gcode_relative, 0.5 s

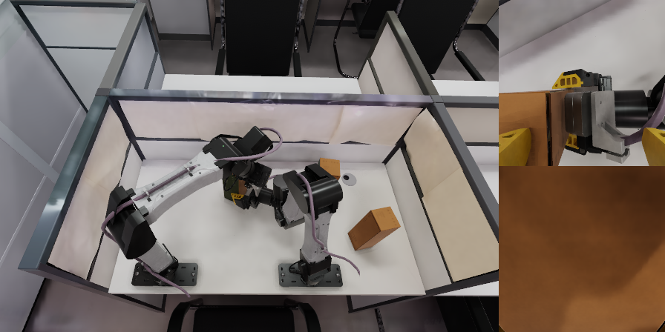R 288 4 67, 41 89 -21, 91 -42 0, 66. L 268 -34 218, 43 -21 -88, -44 -90 0, 75. Camera -172 -13 931, 54 -2 -84, 0 -100 3

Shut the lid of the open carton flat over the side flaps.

T1 G91 G1 X0.0 Y0.0 Z0.0 A0.0 B0.0 C0.0 S62.6
T2 G91 G1 X4.1 Y14.2 Z22.7 A-0.1 B0.0 C0.5 S75.2
